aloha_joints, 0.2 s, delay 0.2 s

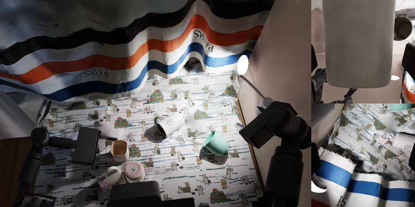R joints 91 106 62 106 -142 -54 -76, 349 -403 363, 59 4 -81, -49 81 -31, 86. L joints -115 -82 109 -73 -92 85 -96, 396 123 81, -17 -96 -21, 99 -17 -1, 86. Camera -46 -44 1233, 49 -3 -87, -11 -99 -2
[-2.005, -1.434, 1.900, -1.268, -1.611, 1.492, -1.674, 1.00, 1.591, 1.849, 1.086, 1.847, -2.476, -0.950, -1.332, 1.00]

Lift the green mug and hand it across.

[-2.027, -1.396, 1.877, -1.277, -1.642, 1.531, -1.696, 1.00, 1.591, 1.849, 1.086, 1.847, -2.476, -0.950, -1.332, 1.00]
